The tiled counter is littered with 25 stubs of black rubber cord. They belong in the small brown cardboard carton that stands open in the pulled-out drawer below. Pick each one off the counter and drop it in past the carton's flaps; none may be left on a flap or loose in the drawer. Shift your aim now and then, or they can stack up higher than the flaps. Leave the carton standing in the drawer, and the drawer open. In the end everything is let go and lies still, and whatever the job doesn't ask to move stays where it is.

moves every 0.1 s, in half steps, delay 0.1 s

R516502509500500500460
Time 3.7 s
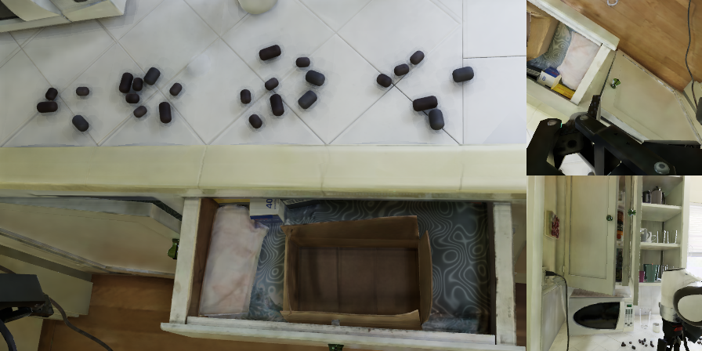C566 R400641263506600508410509458088e450535158

R531506518500502500460
R571512539500504500460
R606518558500504500460
R637524578498506502469
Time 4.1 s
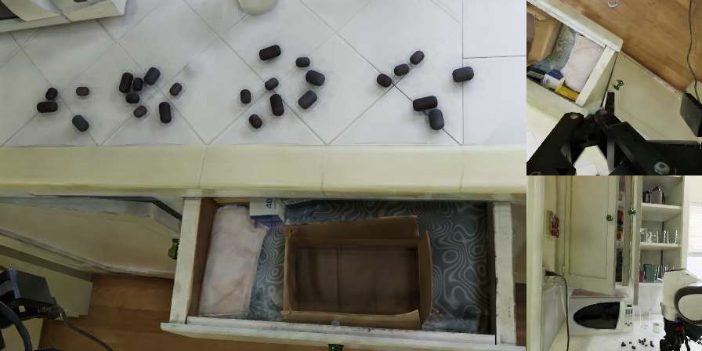C566 R405641265506600507409508460060e450535159

R653528588498506502478
R661530593498508502488
R659530595498508502500
R658528597496508501500
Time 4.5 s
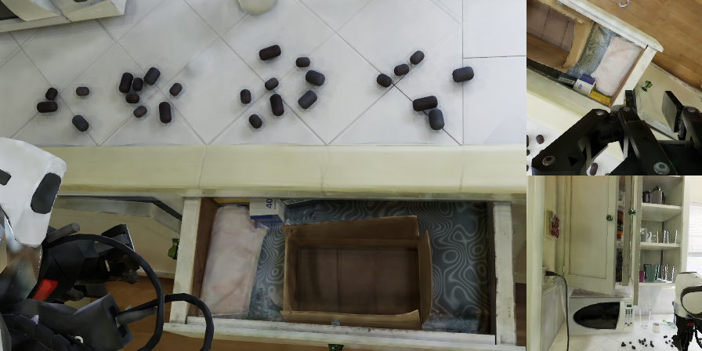C566 R427645276504600506407506465033e450533164

R657526602496510501500
R659528605496510501500
R662528607496510499500
R662530607494510499500
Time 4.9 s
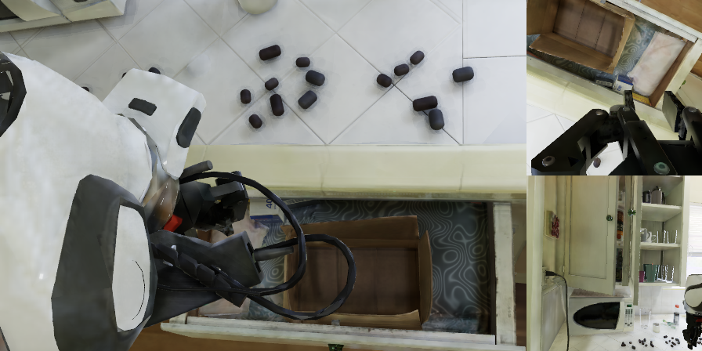C566 R451649287502600505404503471034e449532177

R660532609494510501500
R659532611495510503500
R661532611497510503500
R660534609496510501500
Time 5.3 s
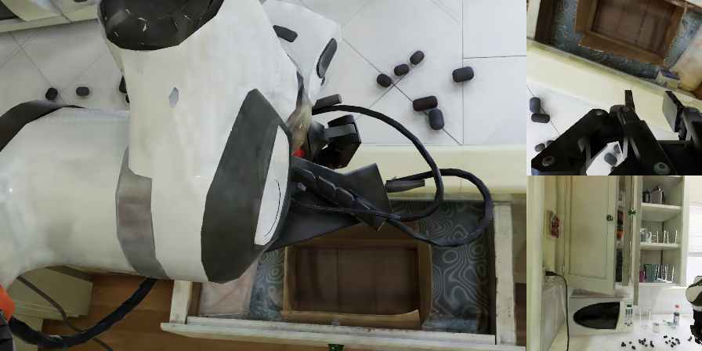C566 R474653300501600503403502478034e450533194

R660536607494508501500
R641540597494506501500
R622544587492504502500
R585544567494500501500
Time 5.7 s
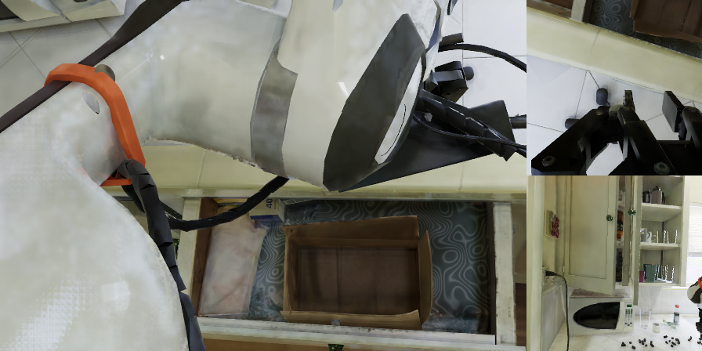C566 R497658312501600502401501484034e451539213

R556542549
R528528533
R513512520
R506498515
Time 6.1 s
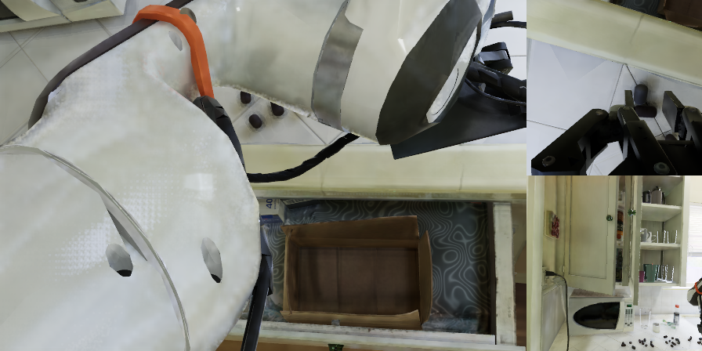C566 R505665318502600500401502484034e453545224

R503490512
R502490508
R501490506
R501494504
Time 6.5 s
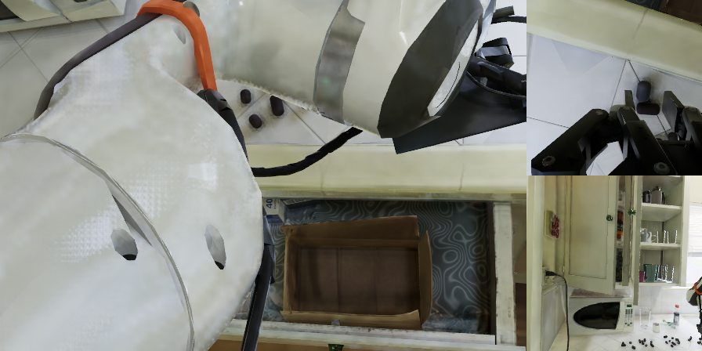C566 R506664319501600500401501484034e454546225

R501496504
hold
hold
R498504500
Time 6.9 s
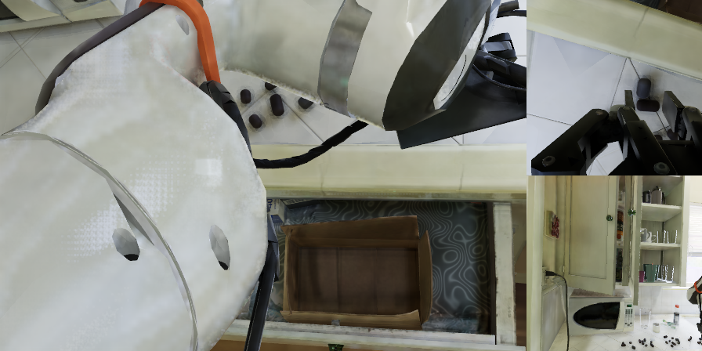C566 R506663320500600500401500483034e454546225

hold
hold
hold
hold
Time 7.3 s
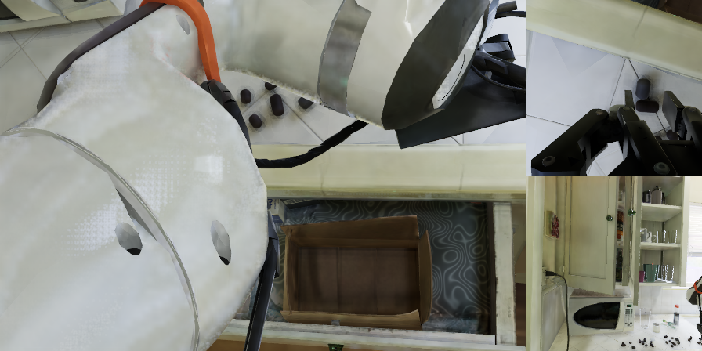C566 R506664320500600500401500483034e454546226

hold
R498512500
R495524503
R495536503
R495546503
R499546504
R503544505
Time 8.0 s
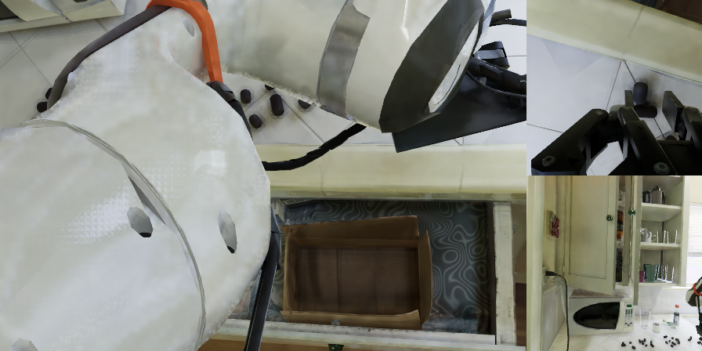C566 R504668320499600498401499483034e454548227

R505538503
R505534503
R505528503
R503524503
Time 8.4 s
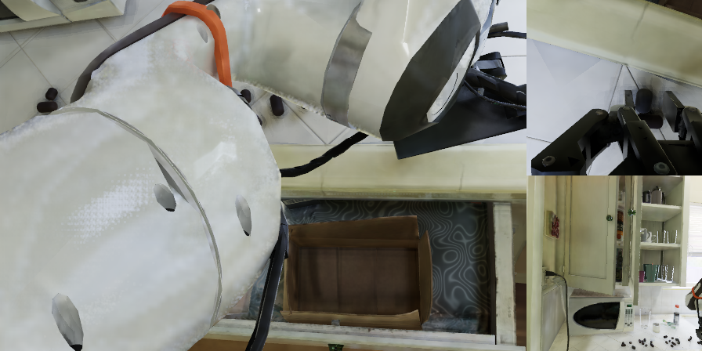C566 R505673320499600498401499483034e454550230

R503522503
R502520502
R502518502
R502516502
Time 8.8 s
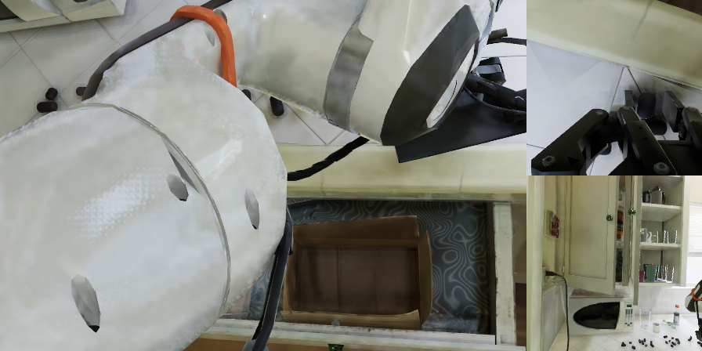C566 R505676320499600498401499483034e455551231

R502516502
R502516502
R502516500
R502516500
R502516498
R501516496
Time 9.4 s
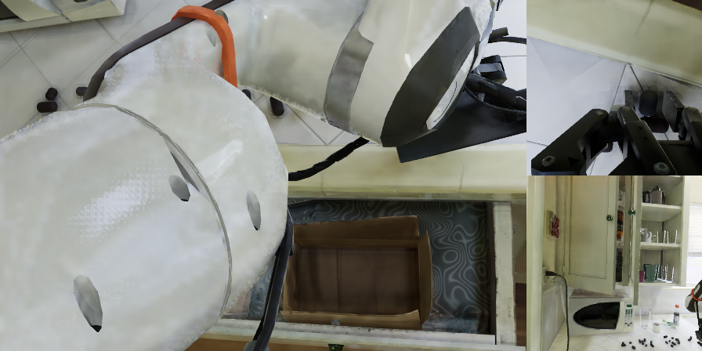C566 R505676321499600499401499483034e455551231

R499516494
R499516494
R499516494
R501504494
R502494491
R502494491
R502494491
R502494491
R502494491
R502494491
R502494491
R502494491
R502494491
R502494491500500500467
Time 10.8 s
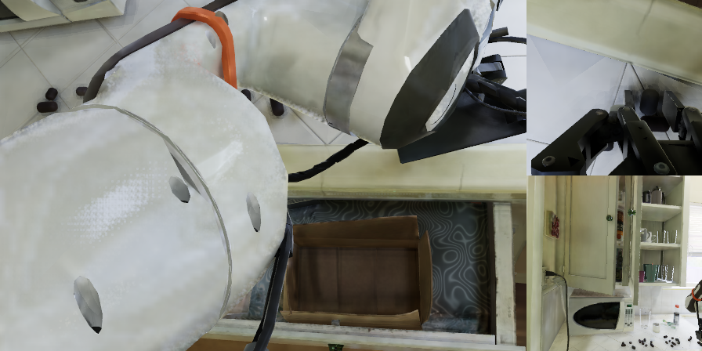C566 R505676321500600500401500483034e455551231

R502492491500500500467
R502494491500502500470
R502494491500500498480
R500480492500500498484
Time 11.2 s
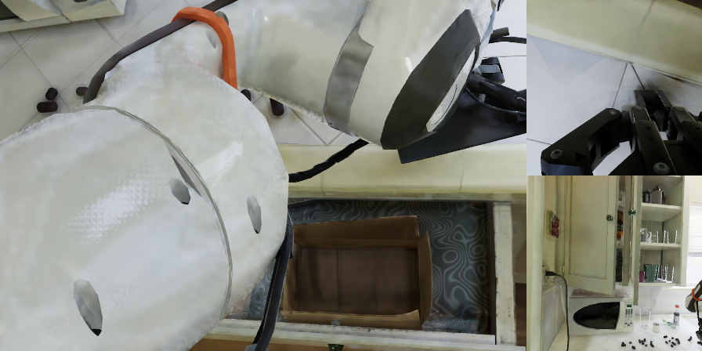C566 R505676321500600500401500483016e455550231

R501466494498500500484
R492438483498500500484
R486412474
R454406435
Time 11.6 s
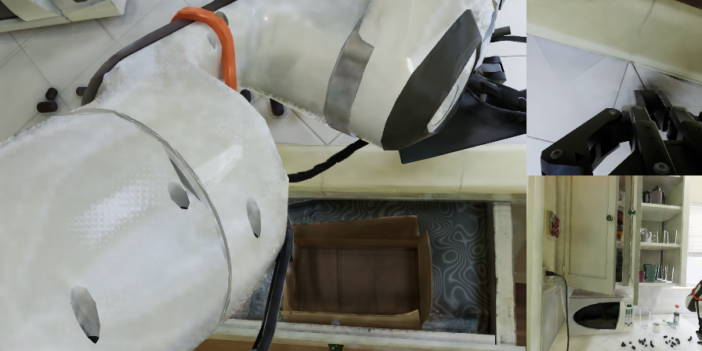C566 R505674321500600501401500483016e454549229

R425410398
R397440362
R377468339
R380514343
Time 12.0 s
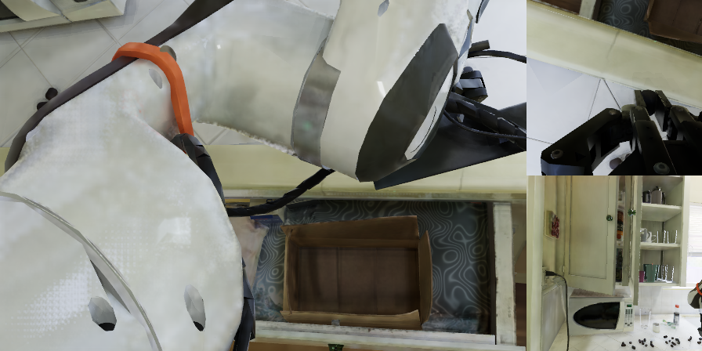C566 R498666310500600500402500482016e453542218

R389552353
R414598384
R435628414
R462634451
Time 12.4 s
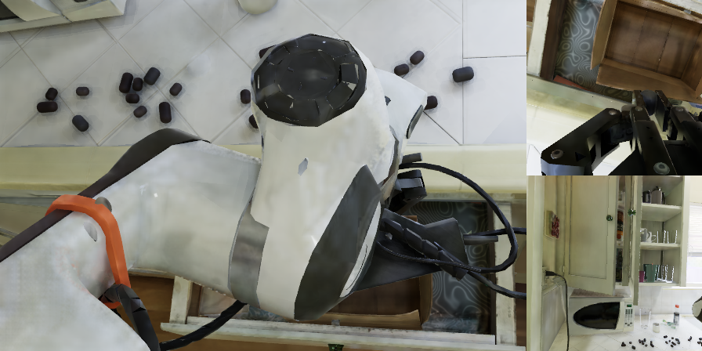C566 R483675290499600499402499481016e451536206

R479630478
R494604501
R503582512
R506546517
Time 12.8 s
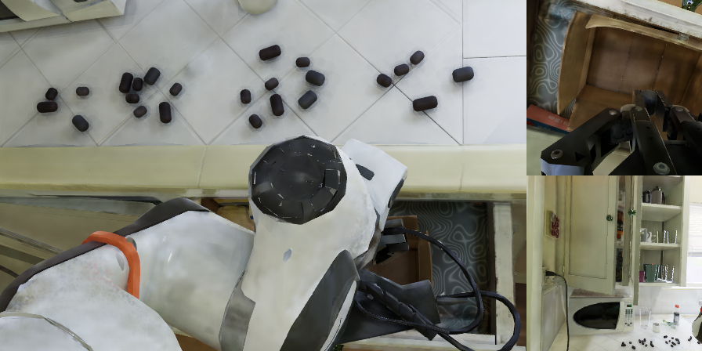C566 R478694283499600500401499483016e449540215

R507518523
R508500525
R506492525
R503492522
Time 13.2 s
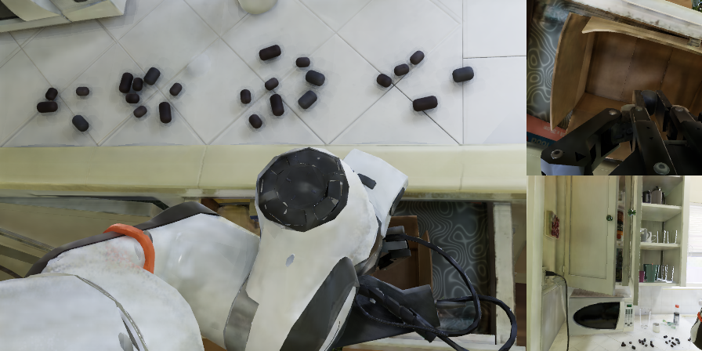C566 R478699283500600499401500483016e449543221

R503492520
R501494514
R500498508
hold
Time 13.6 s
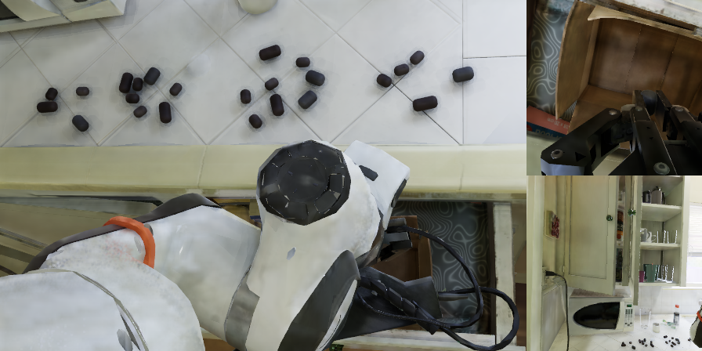C566 R479698286500600501401500483016e449543221

hold
R497502497
hold
hold
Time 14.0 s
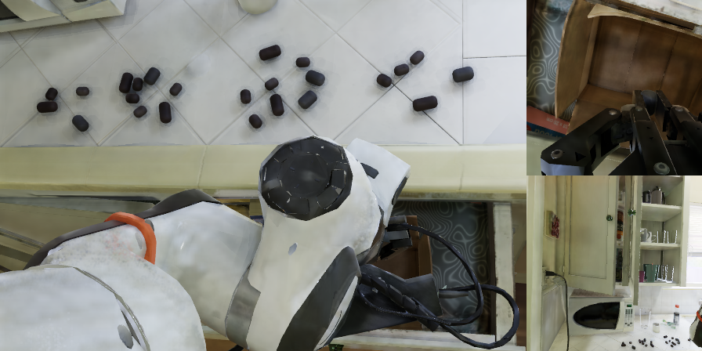C566 R479698286500600500401500483016e449543221

hold
hold
R500498500500500500517
R500498500500500500517
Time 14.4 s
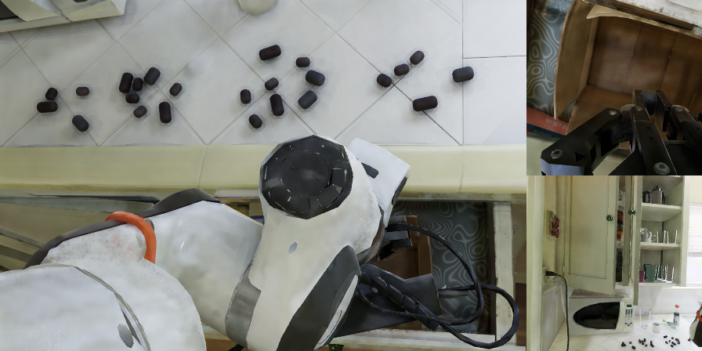C566 R479698286500600500401499483016e449543221

R500480500500500498517
R500462500500500498508
R502418502500510498500
R503376503502520500500
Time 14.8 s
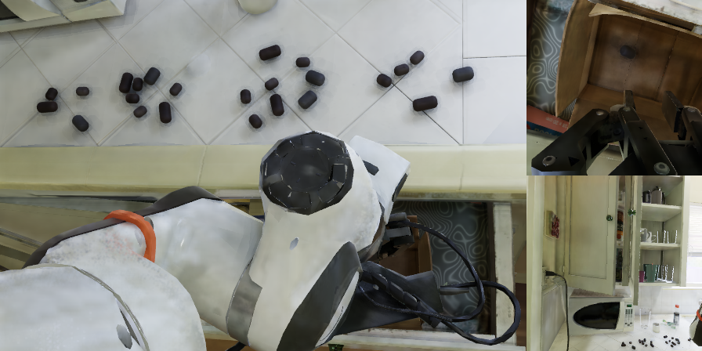C566 R479697286500600499401499483033e449542219

R513338520502550500500
R520318532504574499500
R542334560502600500500
R562360584502616498500
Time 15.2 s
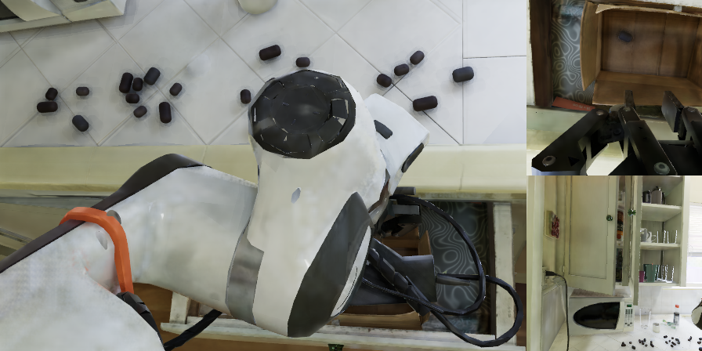C566 R482677291499600499400499507033e450537208

R583414610499626496500
R597458630495630497500
R605496646493628497500
R614520657491626498500
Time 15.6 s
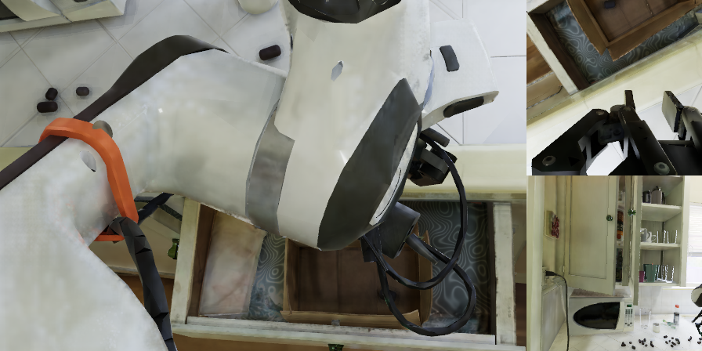C566 R493659305498600503422496563033e451537208

R614538657491612496500
R611548653491600496500
R588564624493574495500
R567576597493552495500
